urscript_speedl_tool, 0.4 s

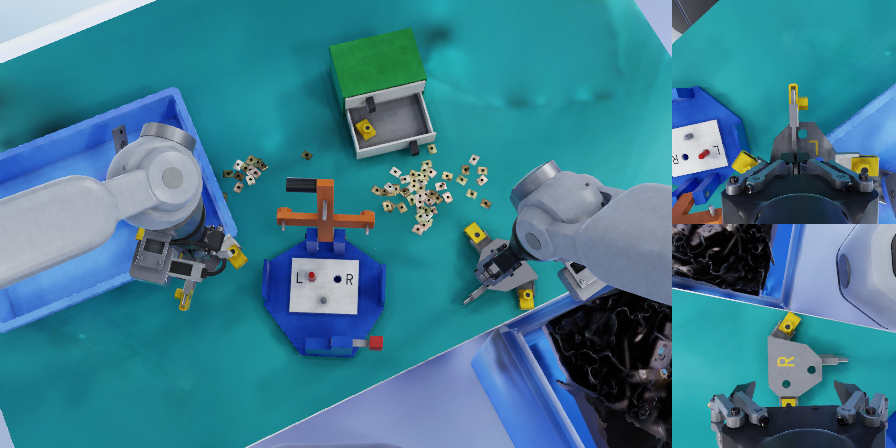R 243 1169 299, -2 100 8, -80 3 -60, 88. L -187 1121 290, -1 100 0, -97 -1 23, 4. Camera 1254, 0 96 29, 100 0 0

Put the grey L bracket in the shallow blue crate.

speedl(in_tool([0.000, 0.000, 0.000, 0.00, 0.00, 0.00]), a=5) # right
rq_move(1) # right
speedl(in_tool([0.017, 0.114, 0.004, 0.01, 0.00, 0.11]), a=5) # left
rq_move(255) # left
